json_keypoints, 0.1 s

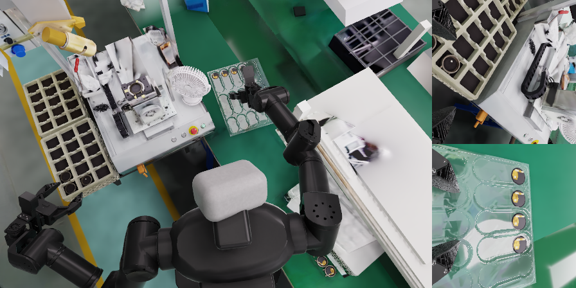R 690 -147 23, 57 13 -81, 17 -98 -4, 69. L 268 556 215, 71 -40 -58, -49 -87 0, 92. Camera -22 29 1366, 33 -2 -95, -11 -99 -2
{"right": {"points": [622.0, -163.3, 120.4, 682.9, -103.4, 25.0, 697.8, -191.5, 21.1]}, "left": {"points": [182.7, 604.0, 285.1, 240.5, 507.1, 215.6, 295.3, 605.3, 215.2]}}

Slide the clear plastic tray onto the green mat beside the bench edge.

{"right": {"points": [621.5, -170.9, 119.2, 683.8, -114.2, 22.7, 698.9, -202.7, 22.2]}}
